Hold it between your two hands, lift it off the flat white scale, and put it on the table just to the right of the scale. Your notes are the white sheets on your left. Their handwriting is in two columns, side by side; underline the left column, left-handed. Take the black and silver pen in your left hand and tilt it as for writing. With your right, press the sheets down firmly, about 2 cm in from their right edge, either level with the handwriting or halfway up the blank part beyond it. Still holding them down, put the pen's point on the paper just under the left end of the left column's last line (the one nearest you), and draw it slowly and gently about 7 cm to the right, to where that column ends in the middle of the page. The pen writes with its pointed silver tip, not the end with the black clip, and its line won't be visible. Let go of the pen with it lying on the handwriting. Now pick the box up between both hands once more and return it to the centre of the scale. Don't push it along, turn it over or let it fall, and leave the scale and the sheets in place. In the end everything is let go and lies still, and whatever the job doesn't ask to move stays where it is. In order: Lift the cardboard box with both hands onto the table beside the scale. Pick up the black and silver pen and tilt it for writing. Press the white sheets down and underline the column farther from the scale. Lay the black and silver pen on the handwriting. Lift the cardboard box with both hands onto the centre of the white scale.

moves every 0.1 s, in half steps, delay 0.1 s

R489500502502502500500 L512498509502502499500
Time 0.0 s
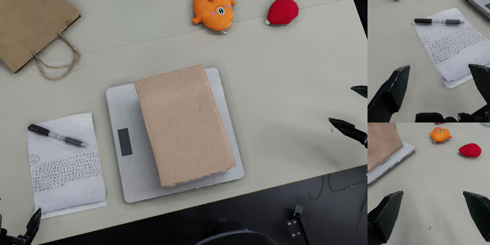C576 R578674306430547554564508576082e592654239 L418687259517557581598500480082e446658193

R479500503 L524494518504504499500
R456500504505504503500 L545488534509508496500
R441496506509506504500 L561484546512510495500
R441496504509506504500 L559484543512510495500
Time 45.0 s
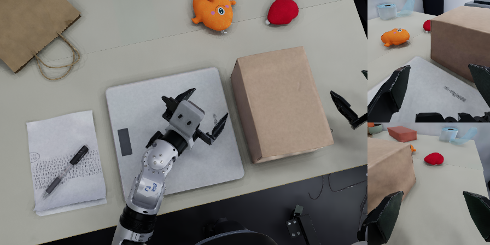C576 R586680321448527581585502553081e588661243 L515681311560527575578498438081e474676234

L506496499
hold
hold
hold
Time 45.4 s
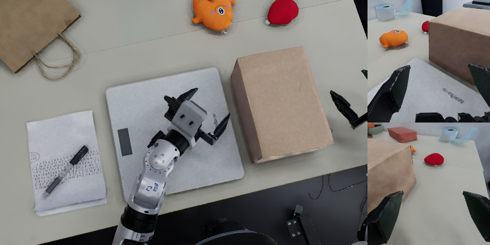C576 R586680321448526581585502553081e588661243 L516680310561527575578499437081e474676234

R490500498 L510500502
R478500497500498500500 L519500507
R456496495 L534502511
R444494494502494500500 L544504513
R444496493502494500500 L545504511
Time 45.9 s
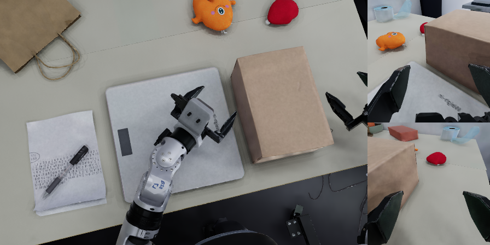C576 R581681319448528581584502553081e588662240 L521680312561526575578498437081e477675236

R450494494 L537506509
R464496497 L525506506
R472496497 L522504503
R474494496501494502500 L518500500
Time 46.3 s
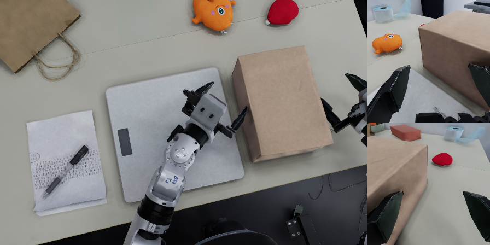C576 R577681319450528582585501552081e587663237 L524680314559527576579499439081e480674238

R474492496501492502500 L517496496
R476480496501492504500 L518482494500506500500
R478470497501492504500 L518468494500506498500
R480450497503492503500 L518448492500508498500
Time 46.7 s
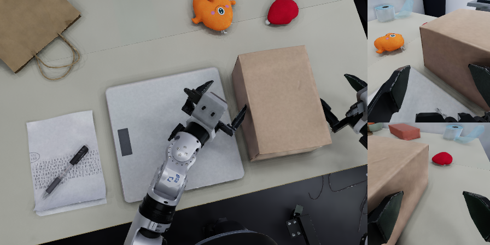C576 R576681318450531581586502551081e588663237 L524681315557530577580501441081e481673239

R480432499507492504500 L518428492503508495500
R481426502509492504500 L522418493504508493500
R482430500507492504500 L520422493504508491500
R482442500507492504500 L523438491502508490500
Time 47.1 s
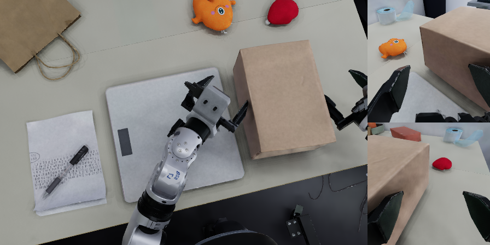C576 R576673319450530581586502552081e590660236 L524673315556531577580501440081e481672242

R482452500507492504500 L523450491504508493500
R484466500507492504500 L523464491504508493500
R484472498507492504500 L523472491504510493500
R484476498507492504500 L523478491504510493500
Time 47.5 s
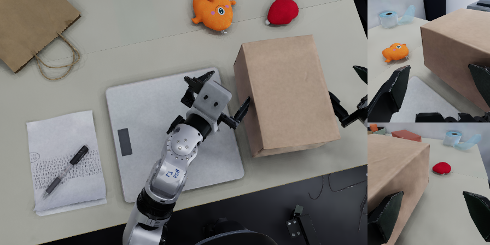C576 R576669319450530581585502552081e591658237 L524668315556531577581501441081e481670244

R484478498508492502500 L523478491504510493500
R484480500506492501500 L523480491504508493500
R484480500506492501500 L523480491504508493500
R484482498506492501500 L520482493505508495500
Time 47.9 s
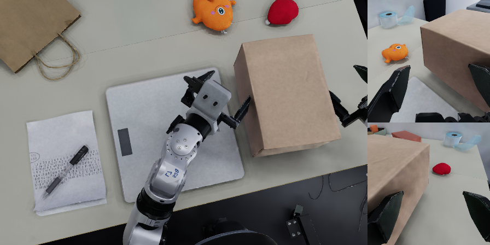C576 R576668319450530581585502552081e591658237 L524667315557530577581500441081e481670244

R484488498503494503500 L518486492503508497500
R486488499503494503500 L518488494503508497500
R486492499503494503500 L518488492503508497500
R486492497503494503500 L518490492503506497500
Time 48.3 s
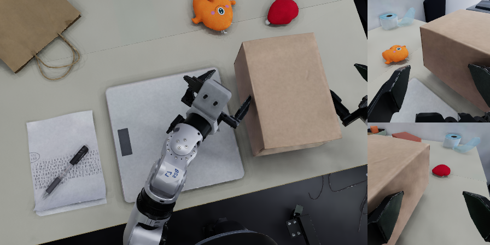C576 R576668319450529581585502552080e591658237 L524666315557529577580500441081e481670244

R486492499503494503500 L518490492503506497500
R486492499503494503500 L518490492503508497500
R486492497503494503500 L518490492503508497500
R486492497503494503500 L518492492501508496500
R486492499503494503500 L518492492501508496500
R486492499503494503500 L518492492501508496500
R486492499503494503500 L518492492503508497500
R486492499503494503500 L518492492503508497500
R474492496503494503500 L506492491503508497500
R463492493503494503500 L495492488501508496500
R435494486501492502500 L467494482501506496500
R416494481501492502500 L448494477501506496500
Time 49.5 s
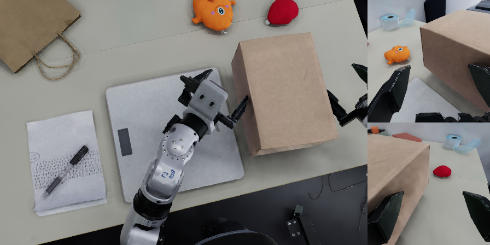C576 R572667318450528582585501552080e591659236 L520666315557529577580500440081e478670244

R430496485501492502500 L462494480501506496500
R426498484501494502500 L459492482501506496500
R420498482 L452494478499508496500
R404500479499492504500 L438494477501508496500
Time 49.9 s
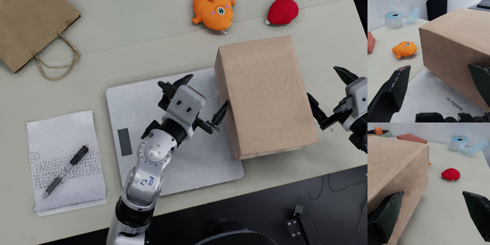C576 R563667317450528582585500552080e589661235 L511666312557529577580501440081e472671241

R402496478500492502500 L435492478501506494500
R402498478500492502500 L433492478501506494500
R401500476500492502500 L435490478503506495500
R401502476499492504500 L433488479503506495500
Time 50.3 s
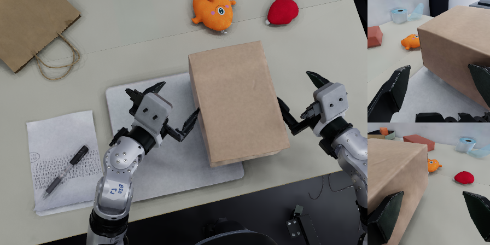C576 R548666314450528582585500552080e586665238 L496667309557530576580500440081e463671235

R399502475499492504500 L433488479503506495500
R401504474499492504500 L433490479503506495500
R399506473498492501500 L431494479503506495500
R400510471498492501500 L431496481503506495500
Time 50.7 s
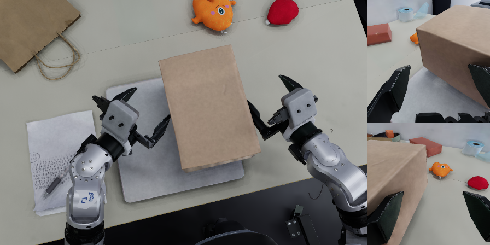C576 R534665312450527582585499552080e580669242 L482667305558530576580500440081e456669230

R408510473498492501500 L438494483503506495500
R420520474498492501500 L450502484503506495500
R431524479498492501500 L462508487503506495500
R439524481498492501500 L472510487503506497500
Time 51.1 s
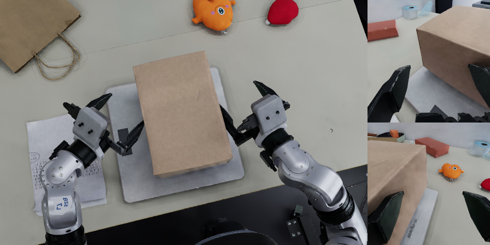C576 R524667310451528582586499552080e574673245 L473668304558529576580499440080e452668227

R452520484499492504500 L486512490503506497500
R464522489499490504500 L496516493502506499500
R469522490499492506500 L501516494502506499500
R471520491499492506500 L503516495
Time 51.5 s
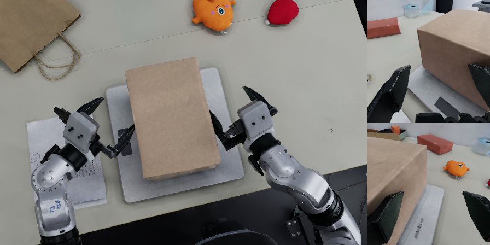C576 R520672309451528582585497552080e572674244 L469671303558528577580499440080e452668225

R476516490499492506500 L503516495
R476516490499492506500 L505516495
R475512492499492506500 L505514495
R475510492501492506500 L505510495
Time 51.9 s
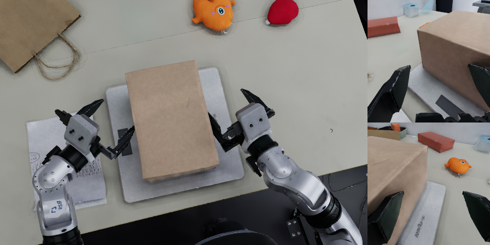C576 R520674308451528582585498552080e572675242 L468674303558527577580500439080e452669224

R478508490499492506500 L505510495
R478506490499492504500 L506510493
R476504490499492504500 L506510493
R476504490499492504500 L506508493
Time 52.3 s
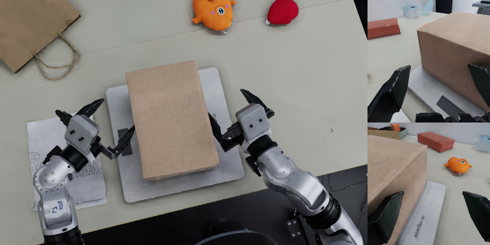C576 R520675309451528582585498552080e573675242 L468674303559526577579501439080e453669224

R476504490497492505500 L506510493
R476504490497492505500 L506510493
R476504488497492505500 L506510493
R476504488497492505500 L506510493
R476504490497492505500 L506508493
R476504490497492505500 L504510493
R476504488497492505500 L506510493
R476504488497492505500 L506508493
R476504490497492505500 L506510493
R476504490497492505500 L504510493
R483504492497492505500 L498508493
R490502498497492505500 L489508495
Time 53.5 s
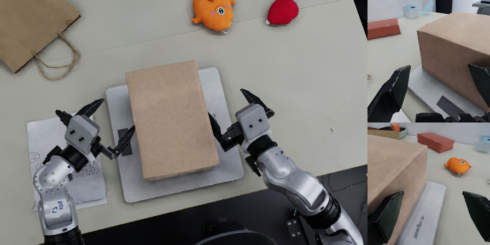C576 R520675309451527582585497552080e573675242 L468674303559526577579501439080e452669224

R507500504497492505500 L473508493495502497500
R521500507497494503500 L454506493
R537496507 L444502486
R545498509 L436498484498492501500
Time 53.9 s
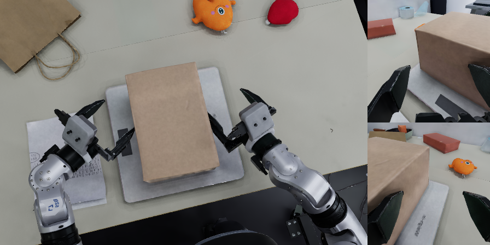C576 R521674308444527579582500558081e575673241 L468674302564525573576499434081e452668225

R544502507498506500500 L440496483498492501500
R536498505 L448500485498492501500
R528500505 L455502489495490503500
R522500503 L459502490495490503500
